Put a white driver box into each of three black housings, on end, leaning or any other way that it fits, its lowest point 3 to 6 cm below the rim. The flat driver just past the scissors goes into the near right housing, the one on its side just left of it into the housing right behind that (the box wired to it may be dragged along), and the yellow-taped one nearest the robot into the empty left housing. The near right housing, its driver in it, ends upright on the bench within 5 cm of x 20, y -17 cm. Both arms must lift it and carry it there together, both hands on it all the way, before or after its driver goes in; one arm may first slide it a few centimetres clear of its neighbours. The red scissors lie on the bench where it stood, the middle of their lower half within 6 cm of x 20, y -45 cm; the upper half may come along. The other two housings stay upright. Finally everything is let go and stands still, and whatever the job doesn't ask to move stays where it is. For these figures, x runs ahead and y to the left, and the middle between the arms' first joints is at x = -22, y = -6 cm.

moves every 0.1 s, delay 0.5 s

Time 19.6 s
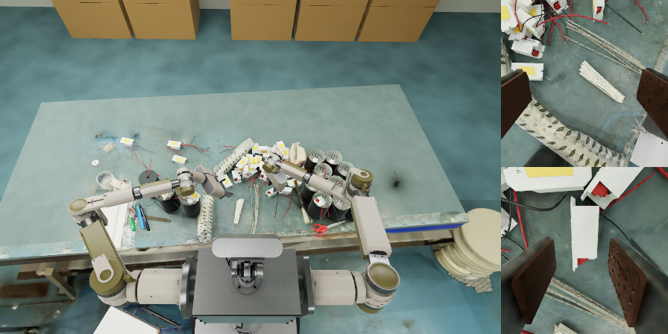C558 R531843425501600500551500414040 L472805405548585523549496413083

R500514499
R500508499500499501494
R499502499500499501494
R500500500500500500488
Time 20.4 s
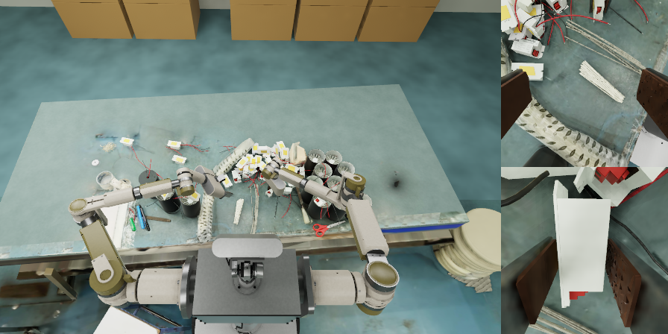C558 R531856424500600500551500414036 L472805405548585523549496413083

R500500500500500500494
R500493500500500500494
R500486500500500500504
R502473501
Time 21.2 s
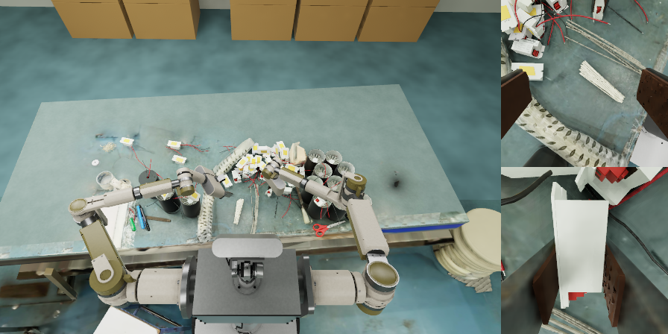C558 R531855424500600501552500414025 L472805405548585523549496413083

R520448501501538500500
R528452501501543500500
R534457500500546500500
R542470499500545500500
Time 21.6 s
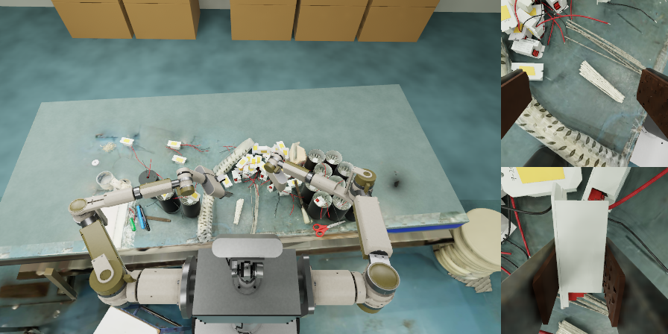C558 R533839424500600500541500409025 L472805405548585523549496413083

R547481499501543500500
R551493498500541500500
R551500498500539500500
R549503497500533500500
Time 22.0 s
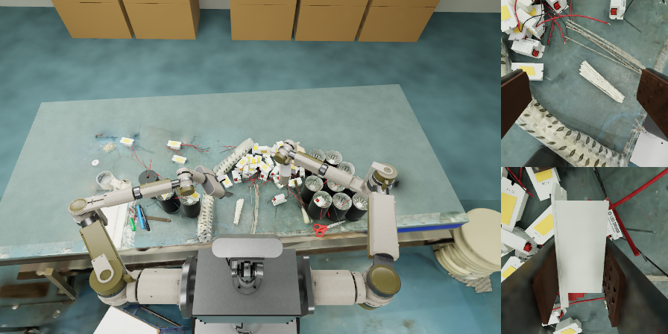C558 R542819423500600501481501402025 L472805405548585523549496413083

R547504497500528500500
R535504497500518500500
R522503498500509500500
R510501499500504500500
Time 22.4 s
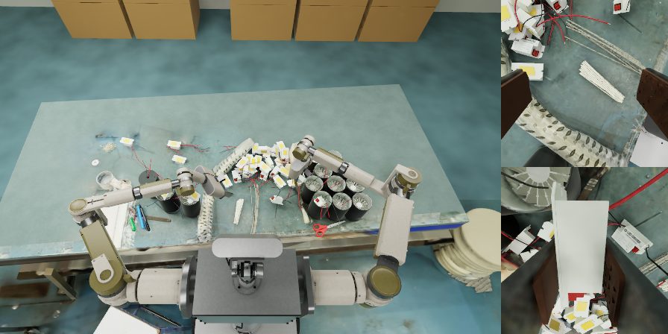C558 R562812422500600501426501433025 L472805405548585523549496413083

R502500500
hold
hold
R500506499499501499500
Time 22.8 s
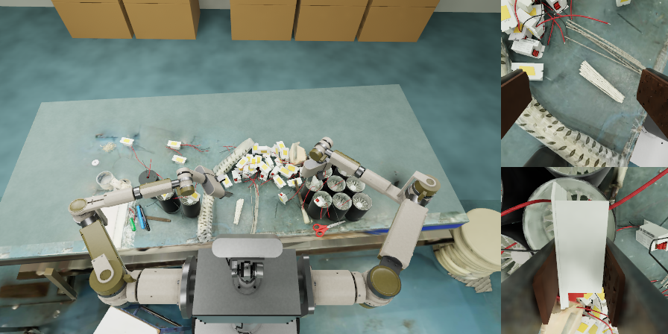C558 R578814420501600501408501461025 L472805405548585523549496413083

R500513498498502499500
R499518498
R500520500
R500521500
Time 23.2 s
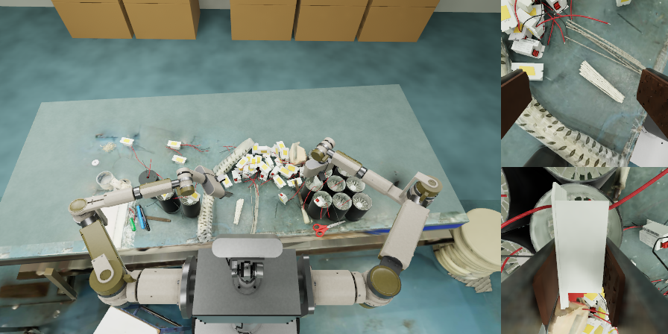C558 R580814420501600501407501464025 L472805405548585523549496413083

R500522499
R500518499
R500514499
R500509499
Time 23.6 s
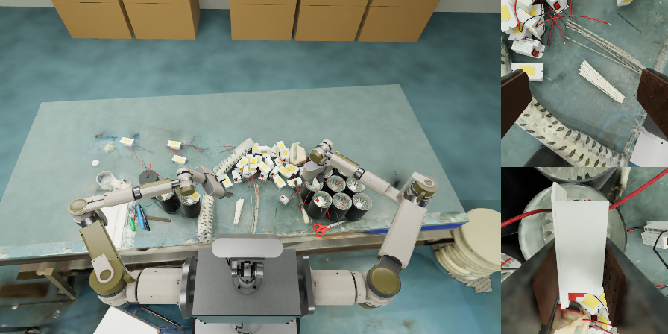C558 R580819419501600499406501466025 L472805405548585523549496413083

R499504499
R500501500499500500514
R500501500500500500508
hold
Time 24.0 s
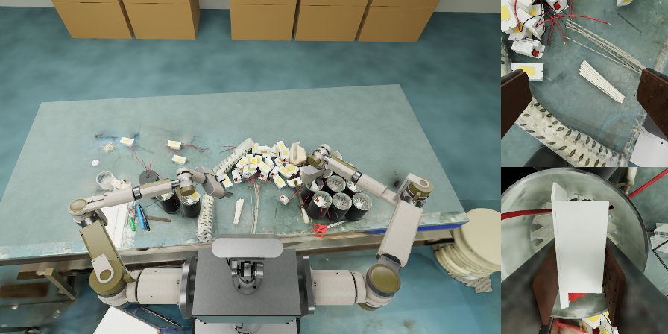C558 R580827419501600499406501466025 L472805405548585523549496413083

hold
hold
hold
R500494500 L508500498500501499500
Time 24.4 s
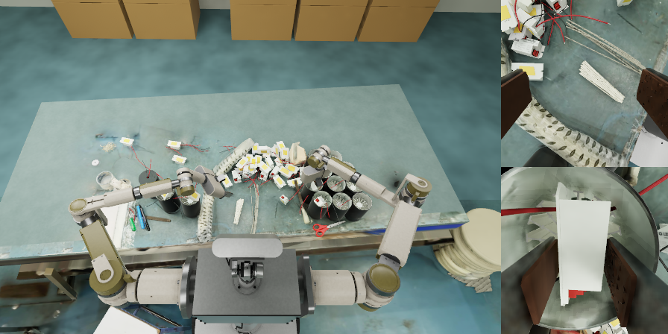C558 R580829419501600499406501466033 L472805405548585523549496413083

R500487500 L516501497
R500474501 L534504494502501496500
R500464501 L549505492503502493500
R504462496500496500500 L561508488504503491500
R507465489500492500500 L567509487505503489500
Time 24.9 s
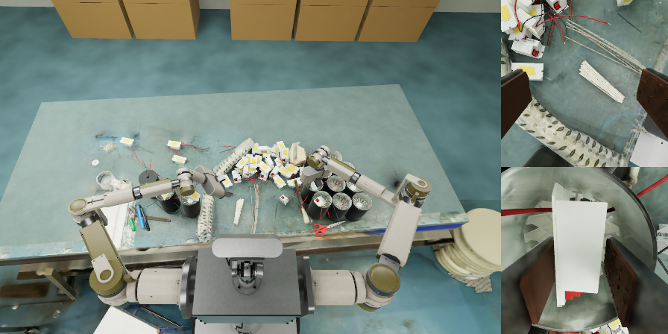C558 R580829419501600499406501466034 L472805405548585523549496413083

R512478481501475500494 L570510485505503489500
R516490474501459501494 L569511486505503490500
R517497473500455501488 L570513487504503492500
R516498476500455501489 L569514488503502493500
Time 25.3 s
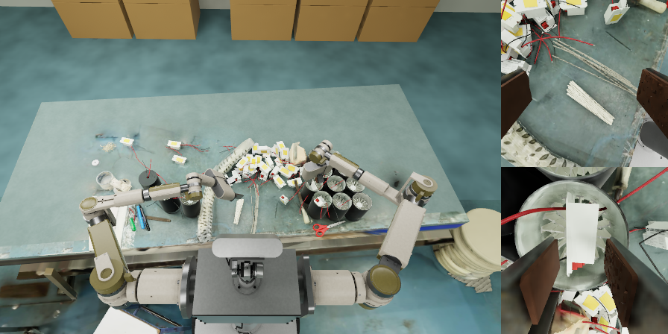C558 R580820419501600499406501466034 L484806403553581524547495412083

R514499477500454500495 L570514487505500493500
R514499478500454500500 L570515487506498492500
R514501477500454501500 L570516487506498491500
R514503477500454501500 L570518488507498491500
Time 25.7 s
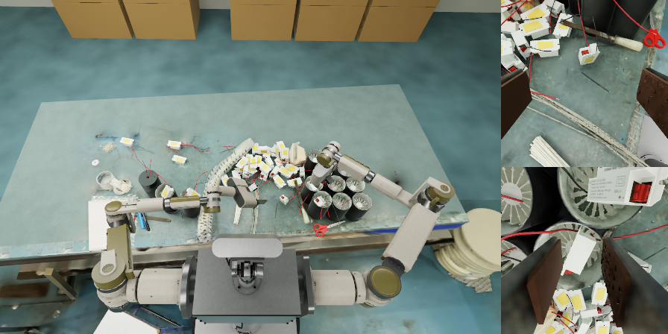C558 R584810410501600499431501427026 L516810398567569528543495410083

R514509477500456500500 L563517489506499493500
R514514477501459500500 L556516489504499494500
R510514482500473500500 L539511493502499496500
R507511488500485500500 L525507494
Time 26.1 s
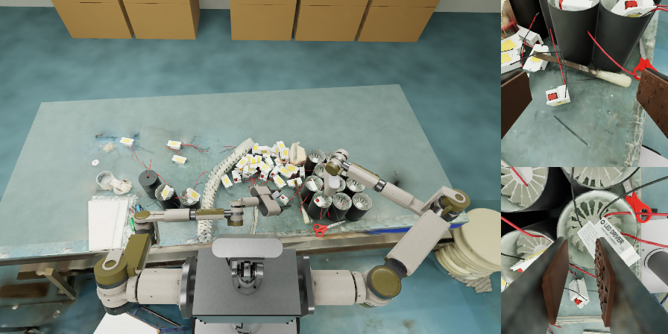C558 R589809401501600500487500401019 L541815394573560534544497410083

R503506495500493500500 L511503498
R502502498 L503501500
hold
hold
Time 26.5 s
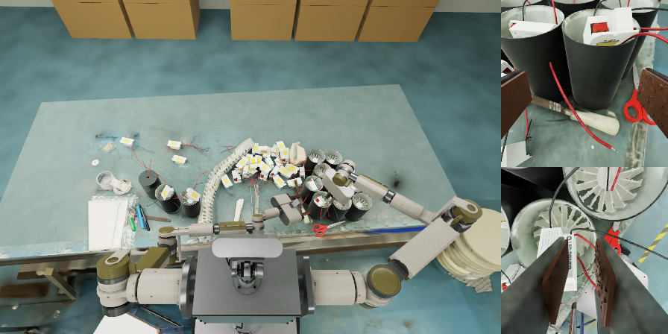C558 R595813391501600500556500417019 L569823390578547541546500411083

hold
R500506500 L505501501501500499500
R500512501 L510502503
R501516500 L514504504
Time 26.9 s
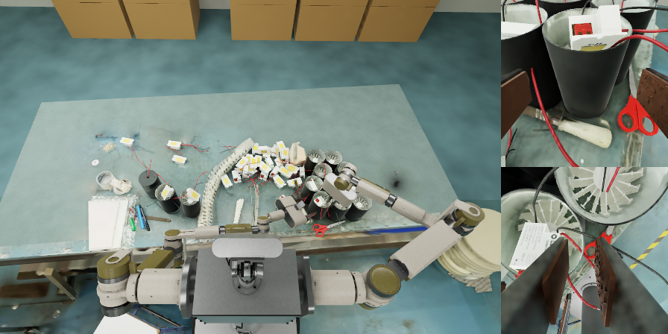C558 R596815388501600500564500423019 L573824389578547541546500411083

R501518500 L515505505
R500517499 L514506505
R500515499 L513506505
R500513499 L511505504
R500512499 L509504504
R500507500500500500495 L505502502500500500495
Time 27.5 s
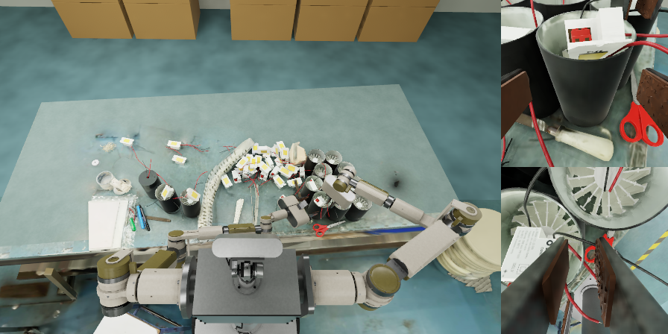C558 R596820389501600500563500423019 L578825391579546541546500411083

R500502500500500500495 L502501501500500500495
R500500500500500500493 L500500500500500500492
R500500500500500500493 L500500500500500500495
R500500500500500500495 L500500500500500500495
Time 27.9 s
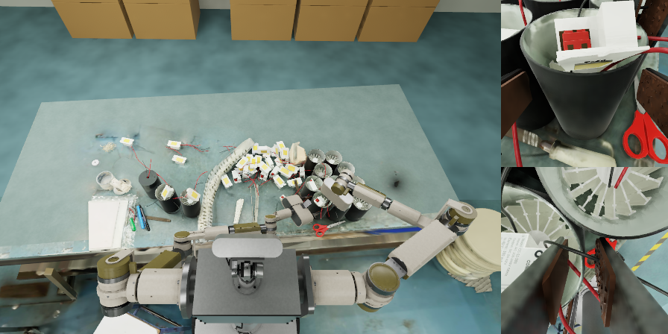C558 R596826389501600500563500423019 L582828393579546541546500411083

R500500500500500500495 L500500500500500500506
R500500500500500500495
R500500500500500500495
hold
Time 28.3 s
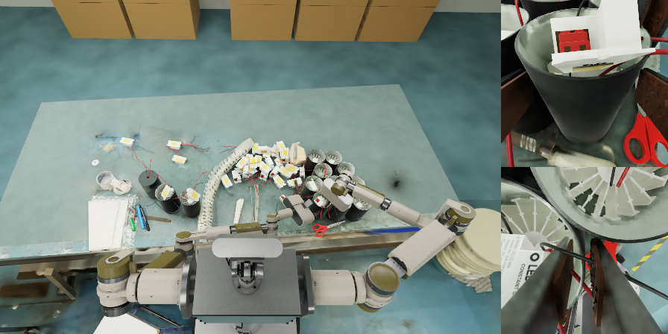C558 R596827389501600500563500423010 L583828394579545541546500411081

R500495500 L500495500
R500489499500500500506 L500489500
R500479500 L500479499
R499472500 L500472498
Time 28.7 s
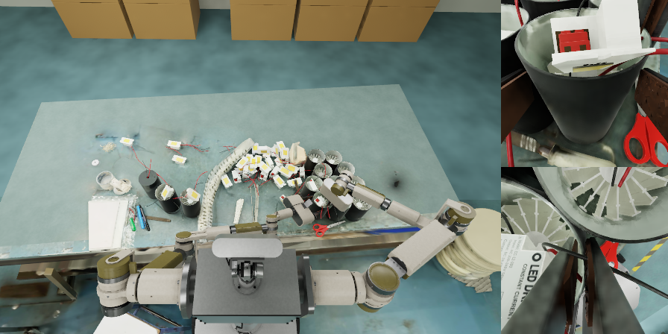C558 R596827389501600500563500423005 L583828394579545541546500411080

R492472499 L494472497
R485474498 L487475496
R469485496 L470486495
R456494494 L457495493
R447499491 L448501492
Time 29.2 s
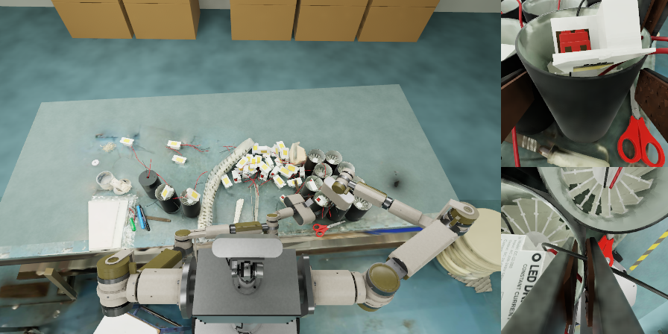C558 R597822388501600500564499423005 L583823393579546541547499412080

R444501491 L444502491
R442501490 L442502492500500500506
R442501490 L443502492
R442501490 L443503491
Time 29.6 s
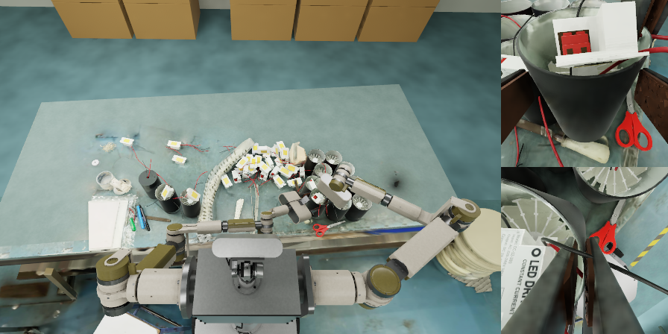C558 R590814387501600500563499423005 L577815391579546541546500411080

R442501489 L443503491
R447504490 L448505492
R452507491 L453508493
R464516493 L464518495
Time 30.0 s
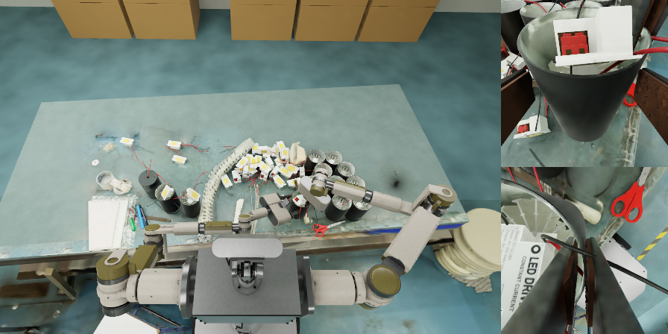C558 R565814383501600500563500422005 L551815388579546541546500411078

R473523494 L474525496
R483523495 L484525497
R490521497 L490522499500500501506
R495515498 L496516499
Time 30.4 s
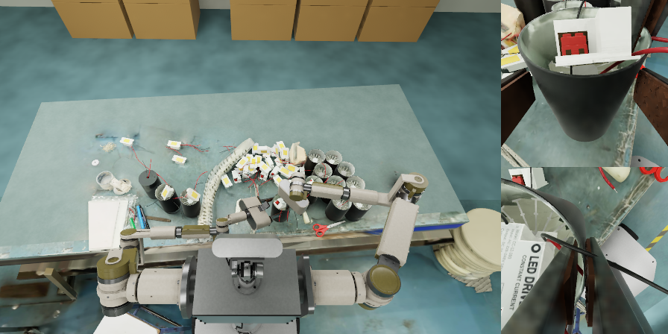C558 R543815380501600500563499422005 L529816385579546541546500411078

R498510499 L499511500
R499506499 L500506500500500500506
R499503499 L500503500
R499501500500499500514 L500501499500500500514
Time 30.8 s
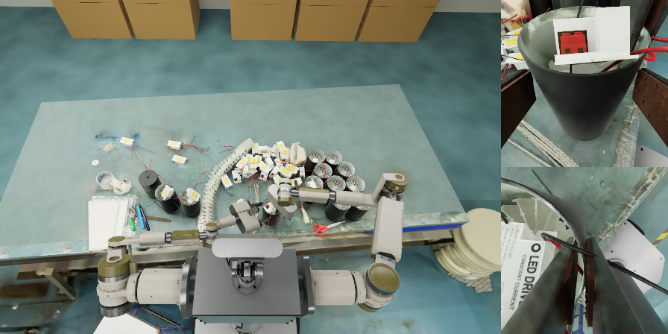C558 R534822379501600500563499422005 L520823383579545541546500411077

R499501500500499500512 L500501499500500500509
hold
hold
hold
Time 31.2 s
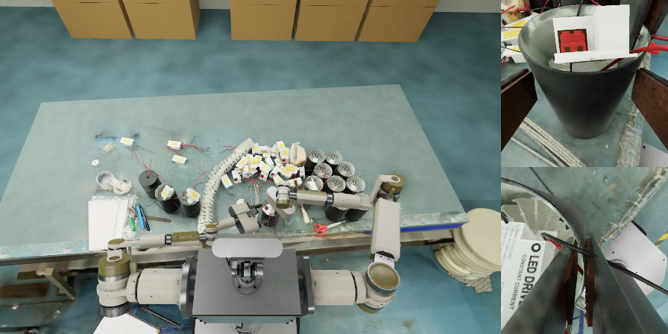C558 R533827379502600501563500422005 L519828383579546541546500411075

hold
R500493500 L496497498499500501500
R500486500 L491495497
R504473502 L480490496498500504500
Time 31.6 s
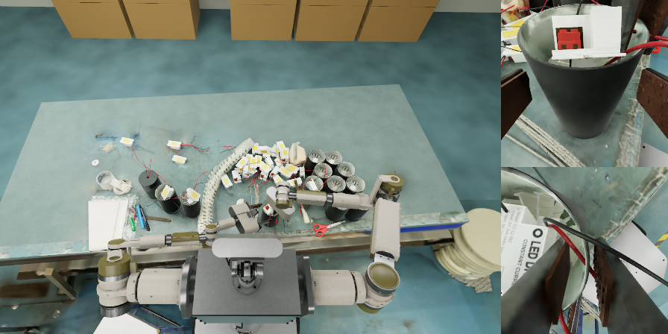C558 R532827379501600501564500423017 L519829383579546541546500411083

R507463503 L471486496496500508500
R524466508 L464481507494500512500
R540474512 L459480519492500515500
R553477515 L456478527490500519500
R560477516 L454476530488500523500
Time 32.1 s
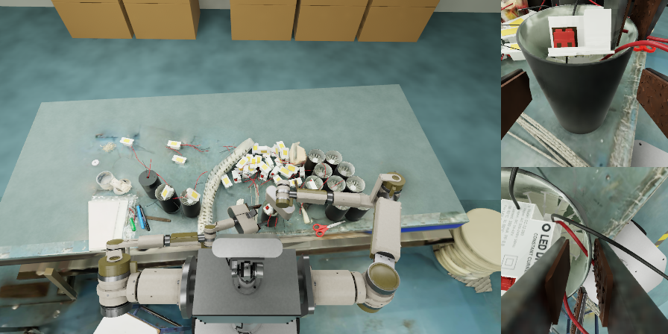C558 R532823379501600501564500423017 L517828381578548540546500411083

R563477516 L455474530488500524500
R562477516 L457474530488500523500
R555479515 L464477526491500517500
R549482513 L471481522494499512500
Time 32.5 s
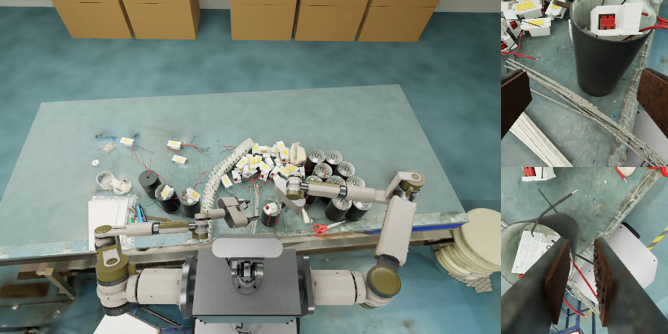C558 R543811381501600501564500423017 L501821385566567534546499411083

R534488509 L480489514496499508500
R521492506 L489493509498500504500
R509496502 L495497504
R503499501 L498498502
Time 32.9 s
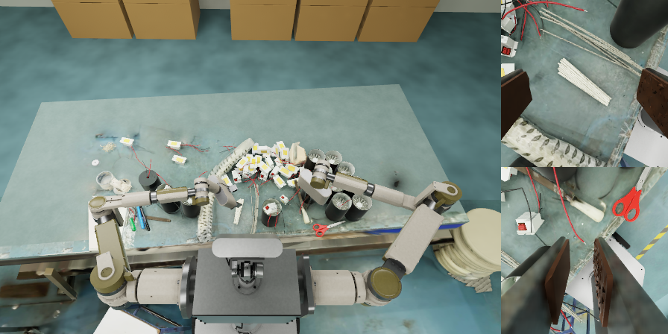C558 R569801387501600501565500424017 L481813397538590519546499411083

hold
hold
hold
hold
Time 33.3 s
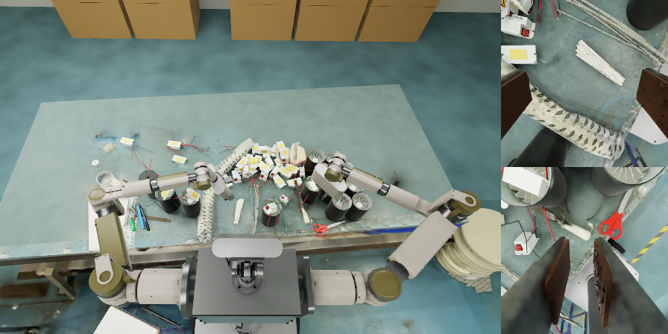C558 R581797390501600501564500423017 L473809403529595514546499411083

hold
hold
hold
hold
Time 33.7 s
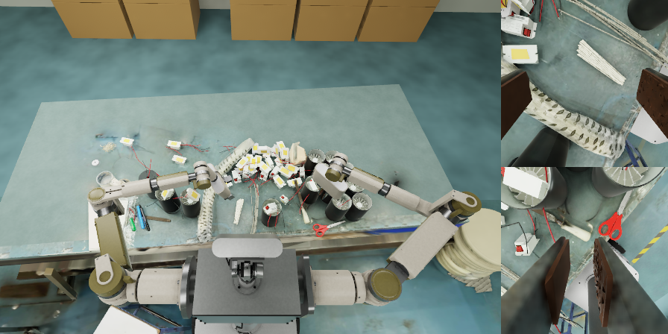C558 R582797390501600501564500423017 L473808403529595514547499411083

hold
hold
hold
hold
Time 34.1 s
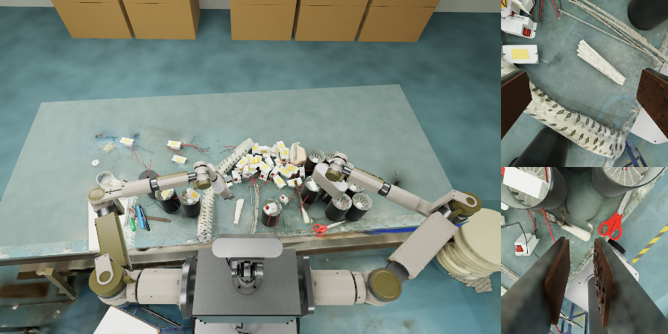C558 R582797390501600501564500423017 L473808403529595514546499411083

hold
hold
hold
hold
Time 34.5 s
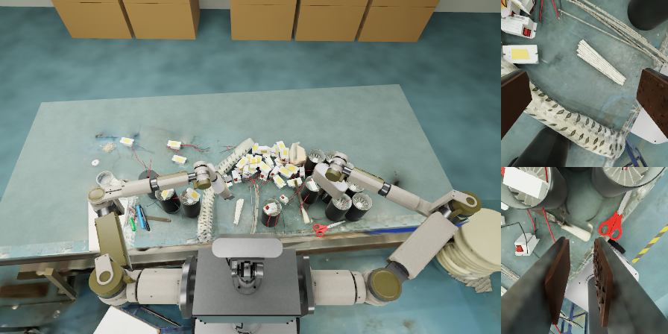C558 R582797390501600501564500423017 L473808403529595514546499411083

done
